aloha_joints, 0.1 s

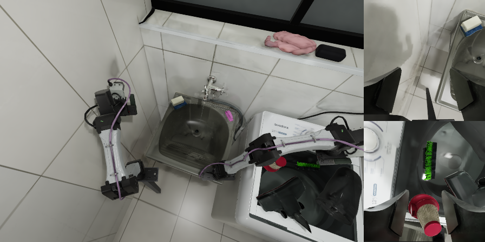R joints -85 107 121 -71 4 10, 33 -652 270, -2 -53 -84, -99 9 -4, 58. L joints 16 58 75 -50 14 9, 278 270 318, 85 -2 -53, -1 -100 1, 87. Camera -192 -15 985, 50 0 -87, 0 -100 0
[0.272, 1.011, 1.304, -0.874, 0.246, 0.149, 1.00, -1.484, 1.874, 2.108, -1.242, 0.066, 0.177, 0.67]

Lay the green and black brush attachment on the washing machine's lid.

done
